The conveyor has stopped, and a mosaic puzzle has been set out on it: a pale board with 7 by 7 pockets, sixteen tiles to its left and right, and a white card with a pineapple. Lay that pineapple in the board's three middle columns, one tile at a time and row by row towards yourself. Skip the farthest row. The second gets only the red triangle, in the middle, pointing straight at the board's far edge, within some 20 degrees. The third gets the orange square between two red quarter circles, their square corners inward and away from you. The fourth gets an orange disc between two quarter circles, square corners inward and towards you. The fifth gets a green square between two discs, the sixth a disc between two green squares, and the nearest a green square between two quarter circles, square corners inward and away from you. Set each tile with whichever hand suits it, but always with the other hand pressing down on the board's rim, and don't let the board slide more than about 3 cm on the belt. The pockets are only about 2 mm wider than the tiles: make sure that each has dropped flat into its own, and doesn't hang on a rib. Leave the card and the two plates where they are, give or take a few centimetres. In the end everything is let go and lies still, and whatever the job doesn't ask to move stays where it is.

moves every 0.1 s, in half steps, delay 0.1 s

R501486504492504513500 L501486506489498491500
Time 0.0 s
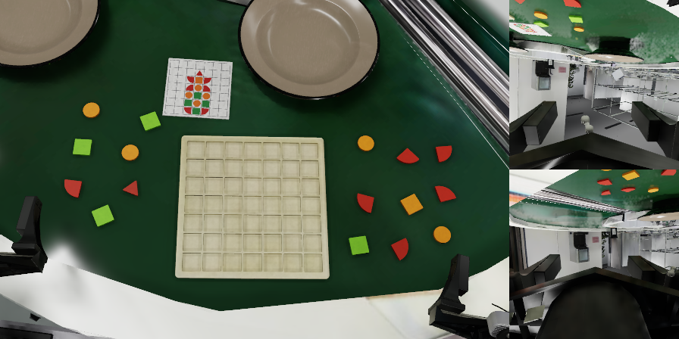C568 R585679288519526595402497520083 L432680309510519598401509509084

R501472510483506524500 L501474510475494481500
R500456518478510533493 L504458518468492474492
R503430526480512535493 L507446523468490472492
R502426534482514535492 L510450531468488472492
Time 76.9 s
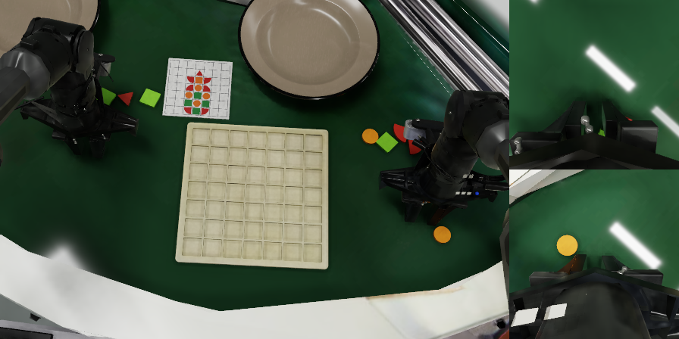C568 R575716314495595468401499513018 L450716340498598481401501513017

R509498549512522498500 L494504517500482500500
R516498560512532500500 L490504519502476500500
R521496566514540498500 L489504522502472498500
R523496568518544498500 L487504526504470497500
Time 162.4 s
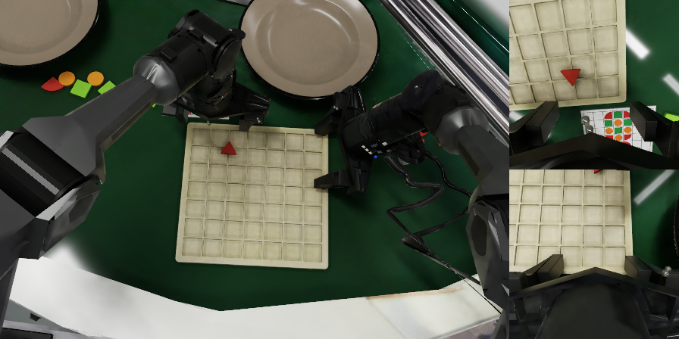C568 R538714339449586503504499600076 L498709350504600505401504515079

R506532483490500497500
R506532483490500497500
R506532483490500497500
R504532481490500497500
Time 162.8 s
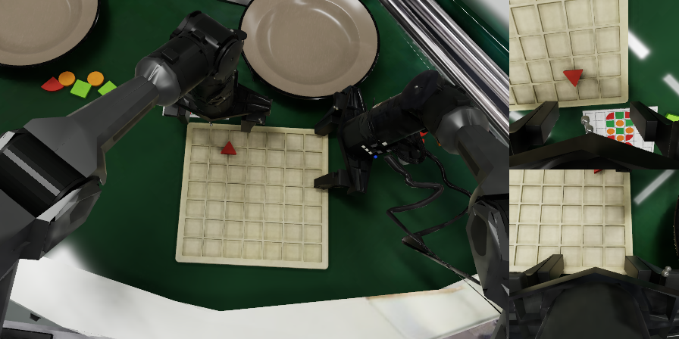C568 R538714339449586503504499600076 L498709350505600505401504515079

R504532481490500497500
R506532483490500497500
R506532483490500497500
R504532481490500497500
R504532481490500497500
R506532481490500497500
R506532483490500497500
R506532483490500497500 L500500500500500500460
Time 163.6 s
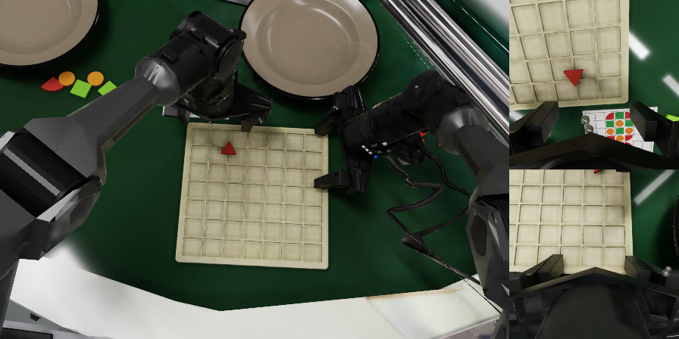C568 R538714339449586503504499600076 L498709350505600505401504514079

R504532481490500497500 L500500500500500500460
R504532481490500497500 L500500500500500500469
R506532483490500497500 L500500500500500500488
R506532483490500497500
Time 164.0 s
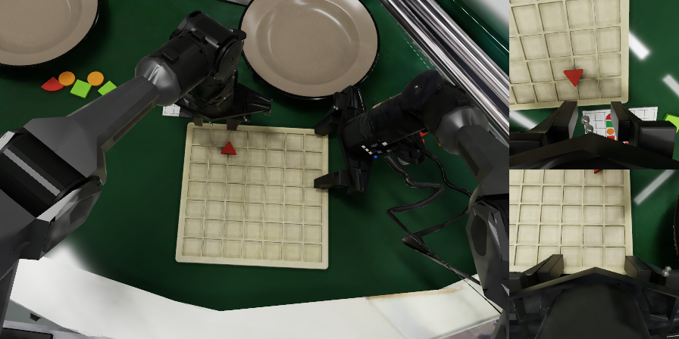C568 R538714339449586503504499600076 L498709350505600505401504514035

R506532483490500497500
R506532481490500497500
R504532481490500497500
R506532481490500497500
R506532481490500497500
R506532483490500497500
R504532483490500497500
R504532481490500497500
R506532481490500497500
R506532483490500497500
R506532483490500497500
R504532481490500497500
R504532481490500497500
R506532483490500497500
R506532483490500497500
R506532481490500497500
R504532481490500497500 L501504504
R504532483490500497500 L501508510
R506532481490500497500 L502512514
R506532483490500497500 L502514516
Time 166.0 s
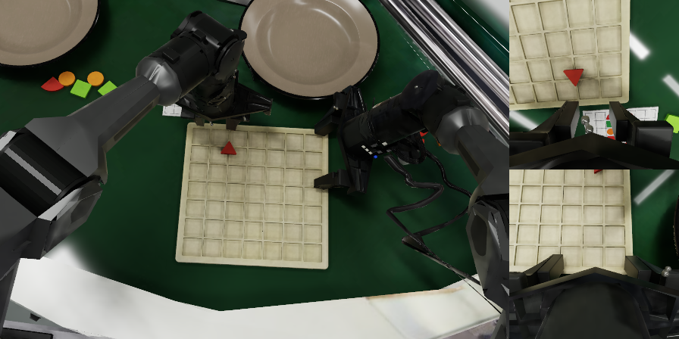C568 R538714339449586503504499600076 L499710350504600505401504514033

R504532483490500497500 L502512514
R504532481490500497500 L499506510
R506532481490500497500 L499502508
R506532483490500497500 L497500508
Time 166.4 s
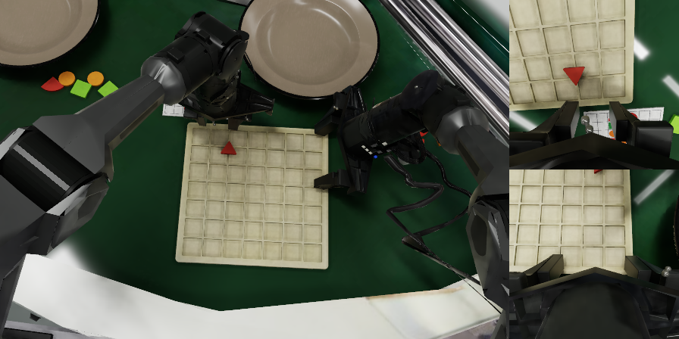C568 R538714339449586503504499600076 L499712351504600504401503514033

R506532483490500497500 L497500506
R504532481490500497500 L497500506
R504532481490500497500 L497500506
R506532483490500497500 L497500506
R506532483490500497500 L497500506
R506532483490500497500 L497500506
R504532481490500497500 L497500506
R504532481490500497500 L499500506
R506532481490500497500
R506532483490500497500
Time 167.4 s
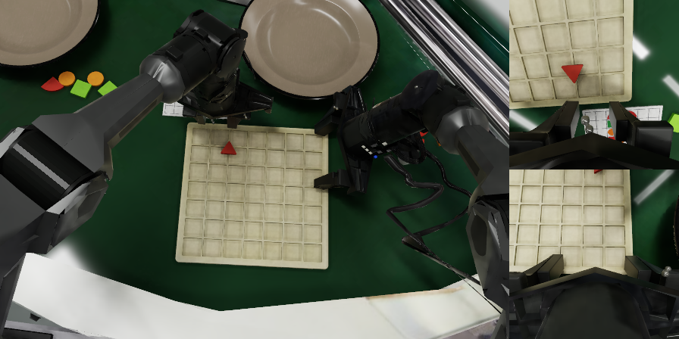C568 R538714339449586503504499600076 L499712352504600504401504514033

R506532483490500497500
R504532481490500497500
R504532481490500497500 L502496498502516500500
R506532481490500497500 L503492494502530502500
R506532483490500497500 L505490491504542503500
R506532483490500497500 L506488487504546503500
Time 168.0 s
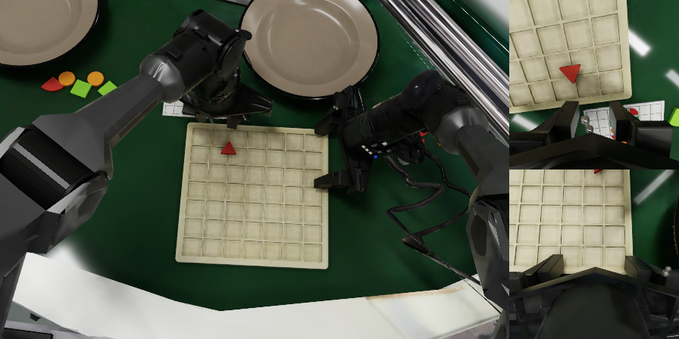C568 R538714339449586503504499600076 L499712352504600504403503523033

R504532481490500497500 L506486485504548503500
R504532481490500497500 L508484485504548503500
R506532481490500497500 L508486485504548503505
R506532483490500497500 L508486483504548503505
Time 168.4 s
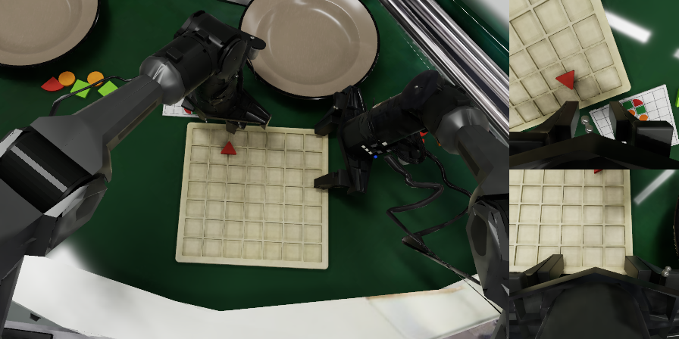C568 R538714339449586503504499600076 L500710351505600505412502547034

R506532483490500497500 L506488481503550504500
R504532481490500497500 L506488483505550505500
R504532481490500497500 L506488483505550505500
R506532483490500497500 L508490481503548506500
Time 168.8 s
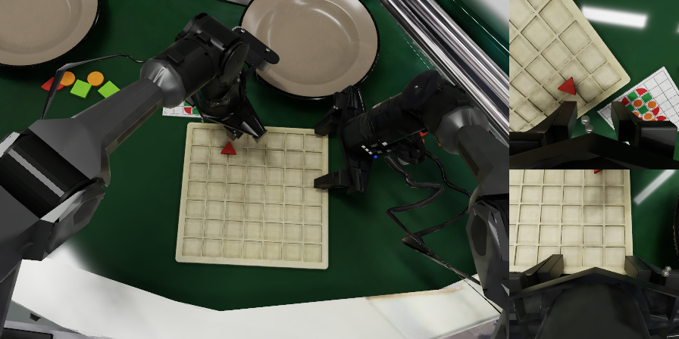C568 R538714339449586503504499600076 L500709349505600505428500569037

R506532483490500497500 L506492483503548506505
R506532481490500497500 L504492483503548506505
R506532481490500497500 L504494483503550506500
R506532481490500497500 L504494481503550506500
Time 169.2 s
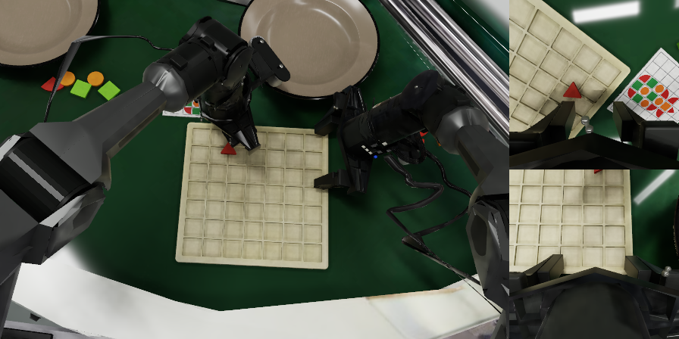C568 R538714339449586503504499600076 L501709348505600504448499585042

R504532481490500497500 L504494481503550506500
R504532481490500497500 L504496481501548506500
R506532481490500497500 L506496481501548506500
R506532483490500497500 L506498481501548506500
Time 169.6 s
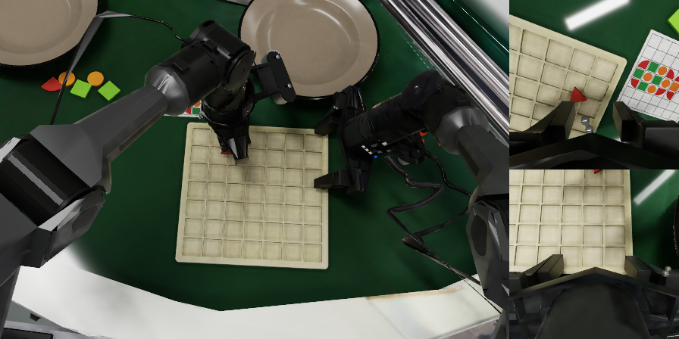C568 R538714339449586503504499600076 L502709346505600504473497596042

R506532483490500497500 L506498481501548506506
R506532481490500497500 L504500481501550508506
R504532481490500497500 L502506484499534506500
R504532481490500497500 L498512486499518506500
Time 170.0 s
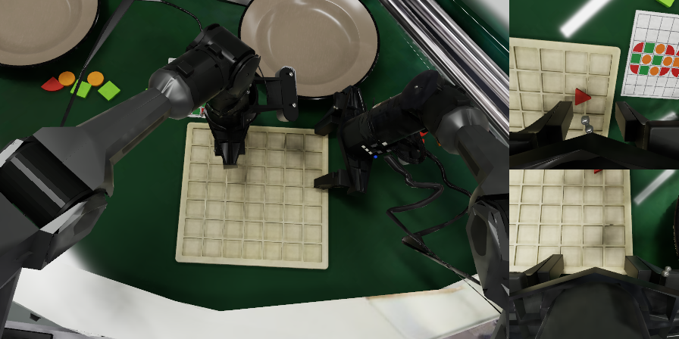C568 R538714339449586503504499600076 L503709345504600504499496600047

R506532481490500497500 L496516488497506506500
R506532483490500497500 L497522490497504506500
R506532483490500497500 L497524490495502507500
R506532481490500497500 L497522492495502507500
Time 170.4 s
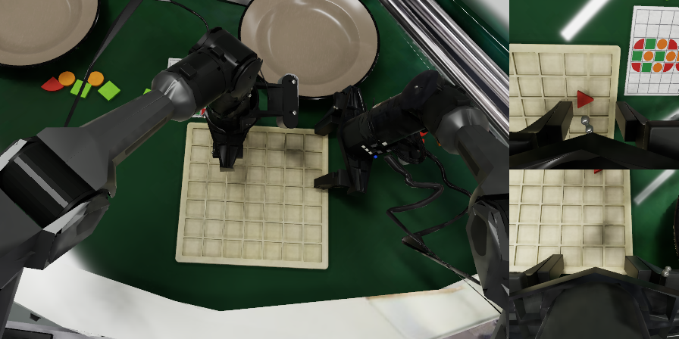C568 R538714339449586503504499600076 L503710345503600502503497600047

R506532481490500497500 L497516492497502504500
R504532481490500497500 L499508494
R504532481490500497500 L499502494
R506532483490500497500 L499502494
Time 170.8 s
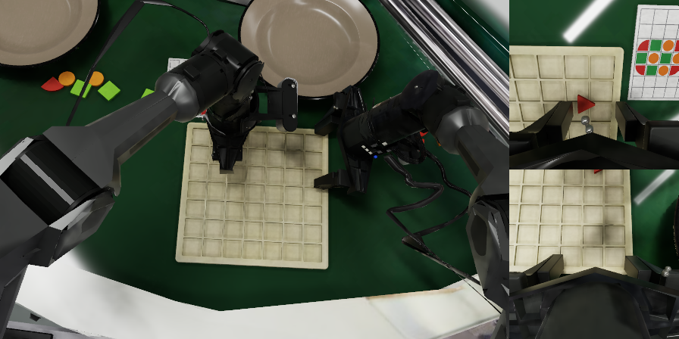C568 R538714339449586503504499600076 L503712344502600501504499600047

R506532483490500497500 L499502494
R504532481490500497500 L499502494
R504532481490500497500 L499502494
R506532481490500497500 L499502494
R506532483490500497500 L499502496
R506532483490500497500 L497502496
R506532481490500497500 L497502496
R504532481490500497500 L497502496
R506532483490500497500 L497502496
R506532481490500497500 L497502496
R504532481490500497500 L497502496
R504532481490500497500 L498502498
R506532483490500497500
R506532483490500497500
R506532481490500497500 L498508498
R504532481490500497500 L498514498496500503500
R506532481490500497500 L498518498
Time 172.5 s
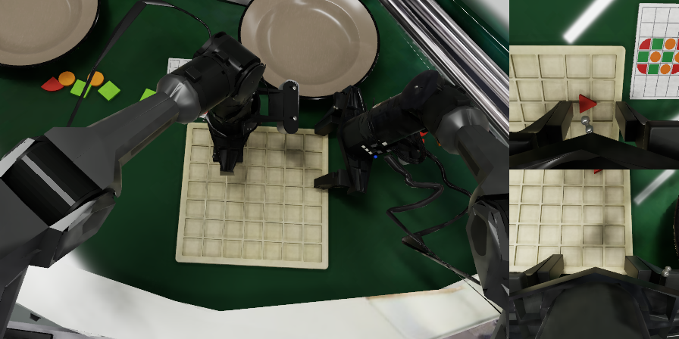C568 R538714339449586503504499600076 L503713344501600501505499600048

R506532483490500497500 L498518498
R506532483490500497500 L500516500498500502500
R506532481490500497500 L500514500
R506532481490500497500 L500512500498500502500
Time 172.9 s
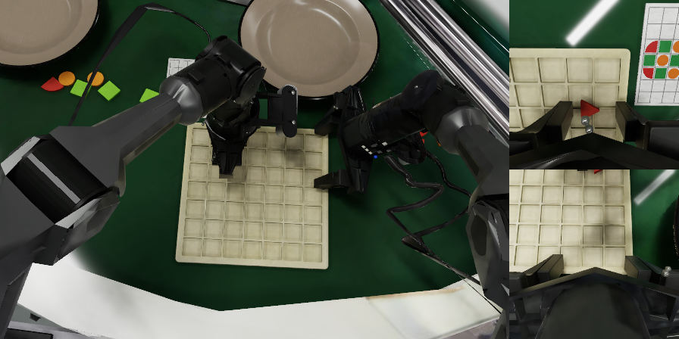C568 R538714339449586503504499600076 L503715343500600499505501600048

R506532483490500497500 L500510500498500502486
R504532483490500497500 L500510500498500502486
R504532481490500497500 L500510502500500500494
R506532481490500497500 L501510504
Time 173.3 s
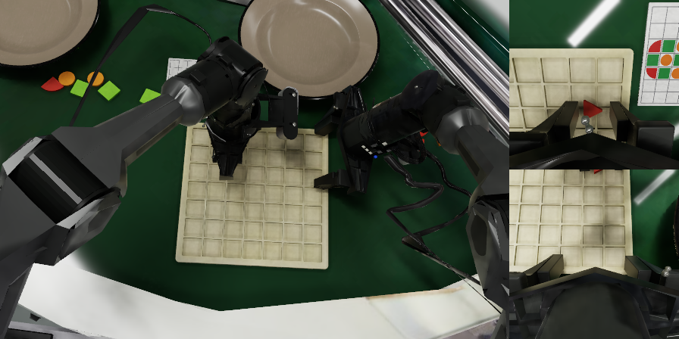C568 R538714339449586503504499600076 L503715342499600498505502600034

R506532483490500497500 L499510504
R506532483490500497500 L499510504
R504532481490500497500 L499510504500498500488
R504532481490500497500 L499510504500498500488
R506532483490500497500 L499512504500498500483
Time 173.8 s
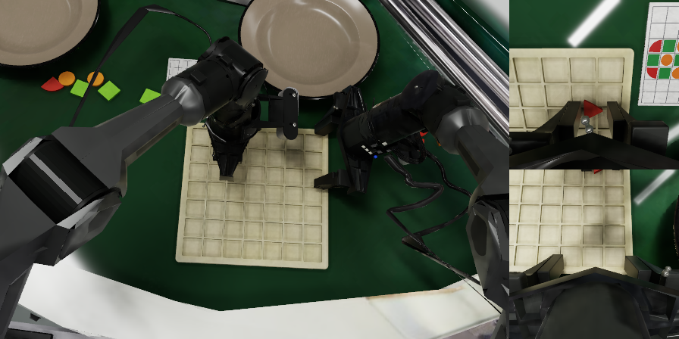C568 R538714339449586503504499600076 L503715342499600498505502600026

R506532483490500497500 L499512504500500500488
R506532481490500497500 L499512504500500500493
R506532481490500497500 L499512504500498500493
R504532481490500497500 L499512504500498500493
R506532481490500497500 L499512504
R506532483490500497500 L499512504
R506532481490500497500 L499512504
R504532481490500497500 L499510504
R506532481490500497500 L501510504
R506532483490500497500 L501510504
R506532483490500497500 L501510504
R504532481490500497500 L501510504
R504532481490500497500 L501510504
R506532481490500497500 L499508504
R506532483490500497500 L501508504
R506532483490500497500 L501508504
R504532481490500497500 L501508504
R506532481490500497500 L501508504
R506532481490500497500 L500488502502500498490
R506532483490500497500 L500470500505500495490
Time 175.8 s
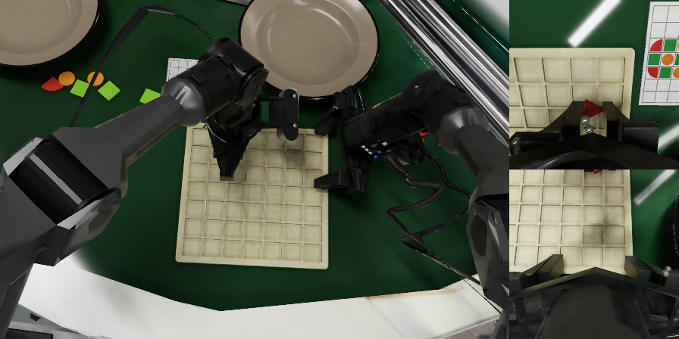C568 R538714339449586503504499600076 L503715342498600498505502600018

R506532481490500497500 L500460500505500495490
R504532481490500497500 L500452500507500493490
R504532481490500497500 L471450512507500495490
R506532481490500497500 L445452525507500495490
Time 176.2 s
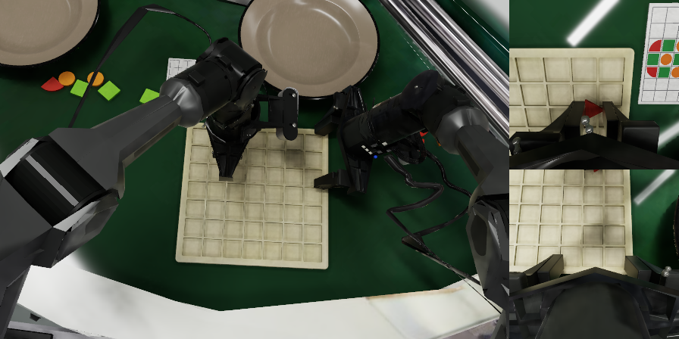C568 R538714339449586503504499600076 L502714342500600499505501600018

R506532483490500497500 L428458536506502497490
R506532483490500497500 L423464541506502497490
R506532481490500497500 L422468539506502497490
R506532481490500497500 L424468538508502497490
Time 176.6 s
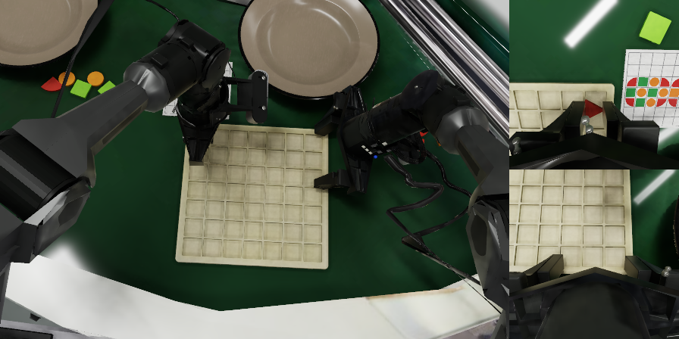C568 R538714339449586503504499600076 L491711347500600500504500600018

R504532481490500497500 L424472538508504499490
R504532481490500497500 L424476538506504499490
R506532483490500497500 L424480536506504499490
R506532483490500497500 L428482534506502499490
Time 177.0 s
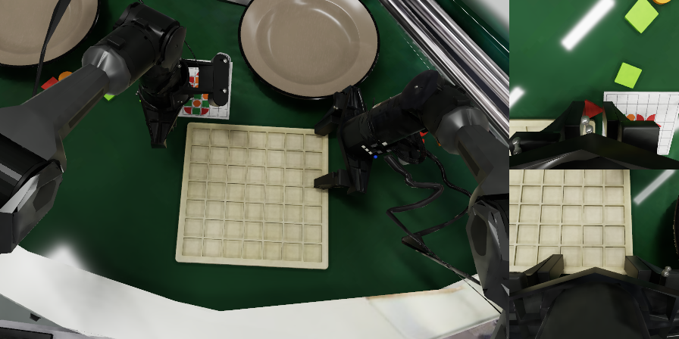C568 R538714339449586503504499600076 L478711354500600501504499600018

R506532481490500497500 L439484530506502499490
R506532481490500497500 L451482527
R506532481490500497500 L460482521
R504532481490500497500 L468484516
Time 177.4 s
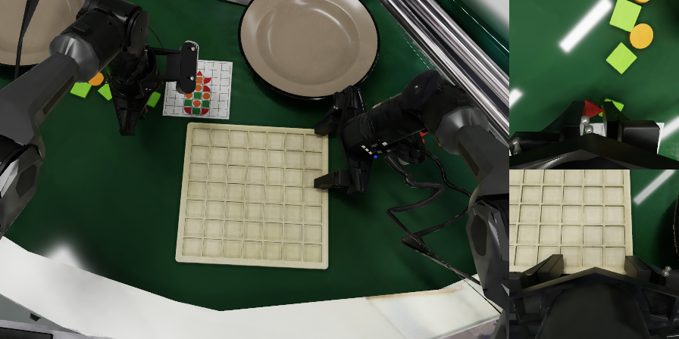C568 R538714339449586503504499600076 L467712358500600502504498600018

R506532481490500497500 L476484513
R506532483490500497500 L485484508
R504532481490500497500 L492490503
R506532481490500497500 L498496502500502500490
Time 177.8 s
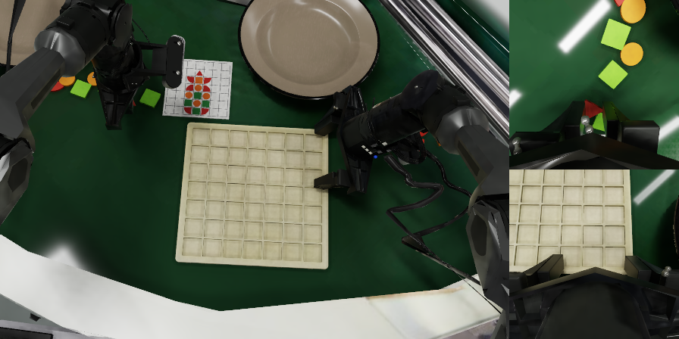C568 R538714339449586503504499600076 L463712360501600503504497600018

R506532483490500497500 L500502502
R506532481490500497500 L500504500498502500490
R506532481490500497500 L502502502
R506532481490500497500 L500496502
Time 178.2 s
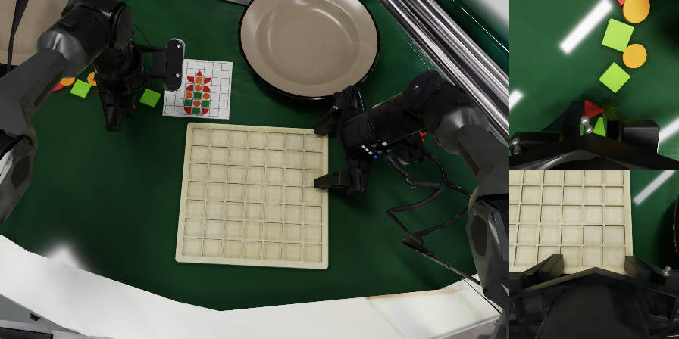C568 R538714339449586503504499600076 L463714360500600501504499600018

R506532481490500497500 L502490502
R506532481490500497500 L502486502
R506532481490500497500 L502486502
R506532481490500497500 L502486500
R506532481490500497500 L502486500
R504532481490500497500 L500486502
R506532481490500497500 L500486500
R506532481490500497500 L502484500
R506532483490500497500 L502486500
R504532481490500497500 L500486500
R506532481490500497500 L500484500
R506532483490500497500 L502484500
R506532481490500497500 L503488506
R504532481490500497500 L505490509504500499490
R506532481490500497500 L503500506502500500490
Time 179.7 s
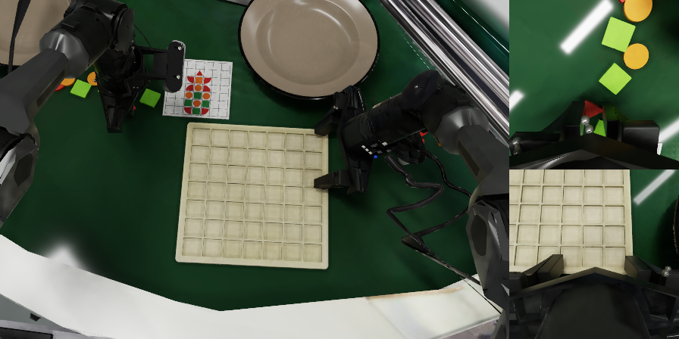C568 R538714339449586503504499600076 L463716360500600501504499600018

R506532481490500497500 L503508504498500500490
R506532483490500497500 L502506500
R506532481490500497500 L502508498
R506532481490500497500 L502508498498500500490
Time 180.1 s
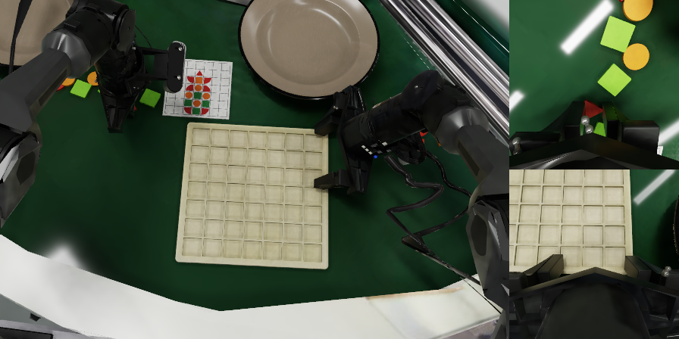C568 R538714339449586503504499600076 L463717361500600501504499600018

R506532481490500497500 L501508496
R506532481490500497500 L502508498498500500514
R506532483490500497500 L502506498498500500511
R504532481490500497500 L502490500502500500506
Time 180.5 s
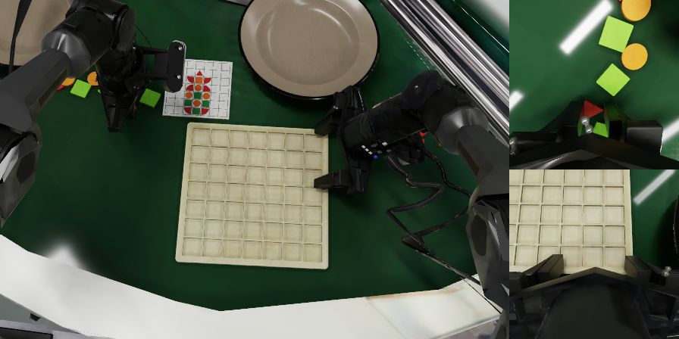C568 R538714339449586503504499600076 L463716362500600502504498600025

R506532481490500497500 L504472499504500497500
R506532481490500497500 L502452498508500497500
R506532481490500497500 L502430498511500494500
R504532481490500497500 L502398500519500491500
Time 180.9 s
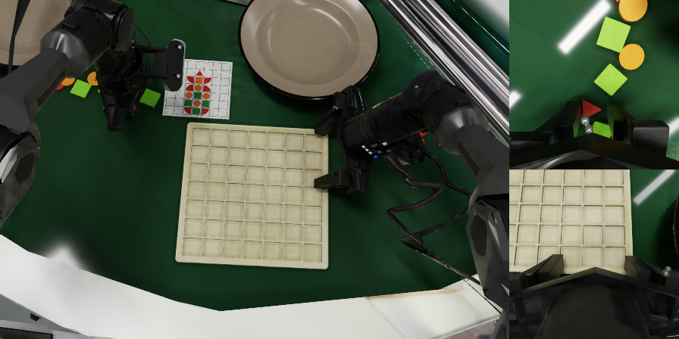C568 R538714339449586503504499600076 L463715362500600503504497600029

R506532481490500497500 L502376500525500491500
R506532481490500497500 L504404497519500491500
R506532481490500497500 L503442496509500495500
R506532481490500497500 L501472494
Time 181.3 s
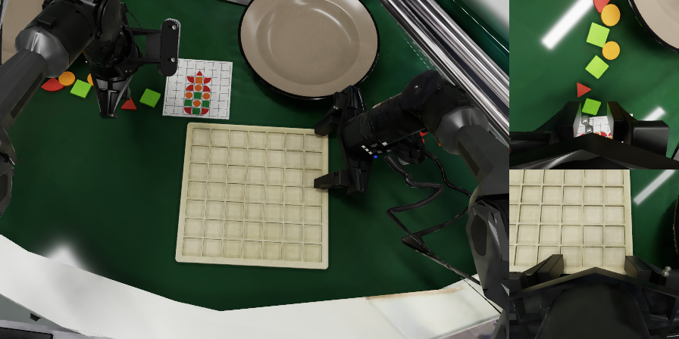C568 R538714339449586503504499600076 L464701363504599515504485599029

R506532483490500497500 L501482492
R506532481490500497500 L501480494
R506532481490500497500 L501480496
R504532481490500497500 L501480496
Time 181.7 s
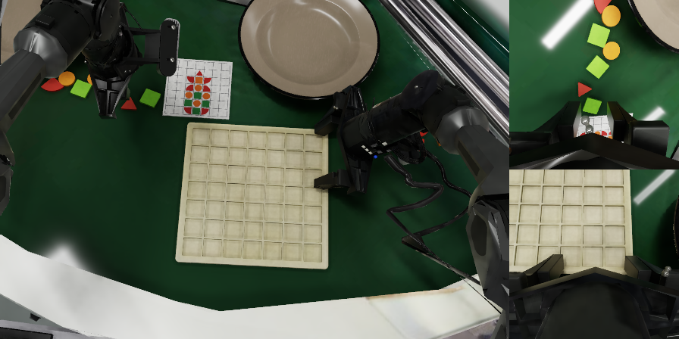C568 R538714339449586503504499600076 L464701362504599514504486599029

R506532481490500497500 L501478496
R506532481490500497500 L501478496
R506532483490500497500 L503480496
R506532481490500497500 L501478496
R506532481490500497500 L501478496
R506532481490500497500 L503478496
R506532481490500497500 L505484495500502500506
R504532481490500497500 L507490493498502500506
R506532483490500497500 L509494491494502501500
R506532481490500497500 L509492493
R506532481490500497500 L509488495
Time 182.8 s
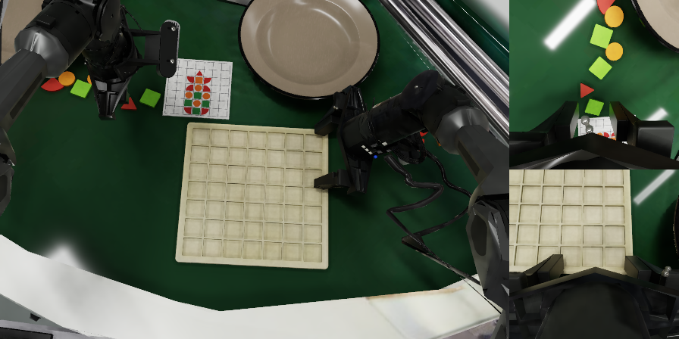C568 R538714339449586503504499600076 L463702362503599512504488599034

R506532481490500497500 L510484499
R506532483490500497500 L508482499
R506532481490500497500 L508482499
R506532481490500497500 L508482497
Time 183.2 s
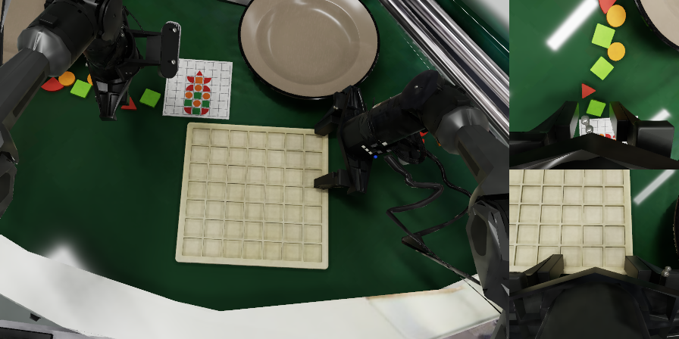C568 R538714339449586503504499600076 L464702362503599511504489599034

R504532481490500497500 L508482497
R504532481490500497500 L508482499
R506532483490500497500 L508482499
R506532483490500497500 L508482497
R506532481490500497500 L508482497
R506532481490500497500 L508482497
R506532481490500497500 L508482497
R506532483490500497500 L508482497
R506532481490500497500 L508484499
R504532481490500497500 L506488499
R506532481490500497500 L504490499
R506532481490500497500 L502490500
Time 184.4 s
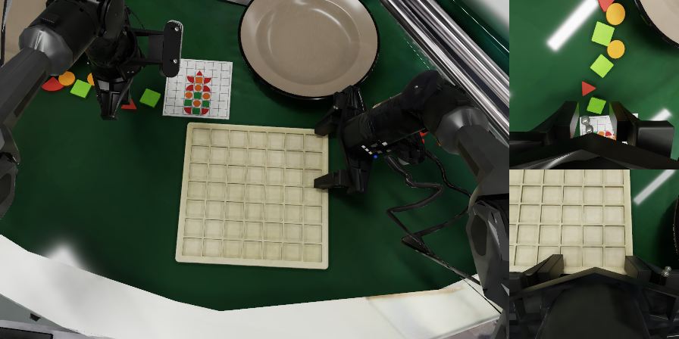C568 R538714339449586503504499600076 L464702361503599511505489599034

R506532481490500497500 L502490500
R506532481490500497500 L502492500
R506532481490500497500 L502490500
R506532483490500497500 L502490500
R504532481490500497500 L502492500
R506532481490500497500 L502492500
R506532481490500497500 L502490500
R506532481490500497500 L502490500
R506532481490500497500 L502508500498500500500
R506532481490500497500 L502526500494500501500
R506532481490500497500 L502542500490500503500
R506532481490500497500 L502552500488500504500
R506532481490500497500 L502554500488500504500
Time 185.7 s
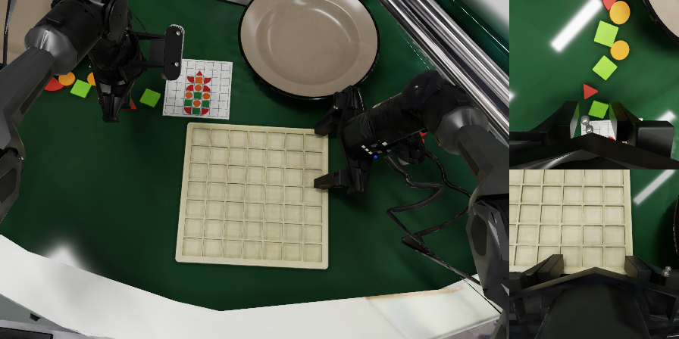C568 R538714339449586503504499600076 L464706361502600507505493600034

R504532481490500497500 L502552500488500504500
R506532481490500497500 L502534500492500503500
R506532483490500497500 L502524500
R506532481490500497500 L502518502496500501500
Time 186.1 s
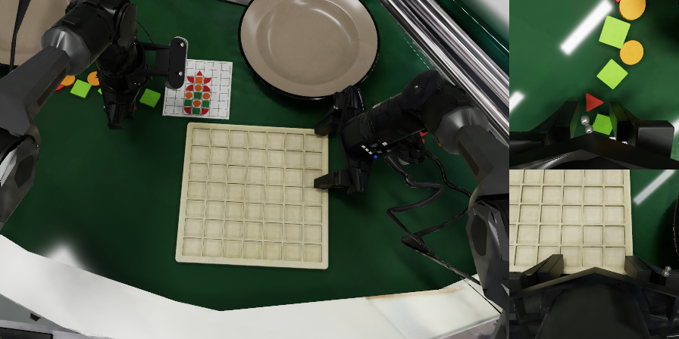C568 R538714339449586503504499600076 L464713361499600501505499600034

R506532481490500497500 L502522500496500501500
R506532483490500497500 L500524498494500503500
R506532483490500497500 L499520496
R504532481490500497500 L499514496
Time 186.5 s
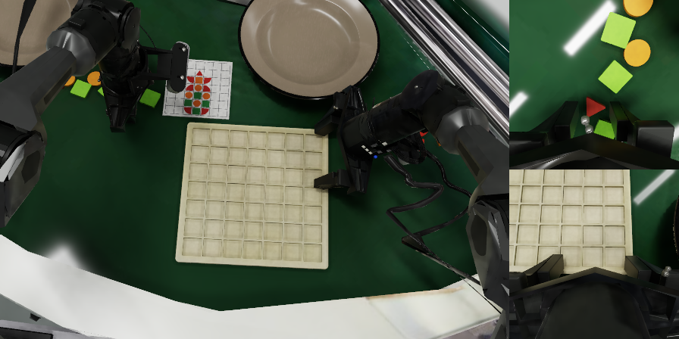C568 R538714339449586503504499600076 L464717361498600499505501600034

R506532481490500497500 L499516494496500501500
R506532481490500497500 L497518492496500501474
R506532481490500497500 L497518490496500503474
R506532481490500497500 L497518492496500503488
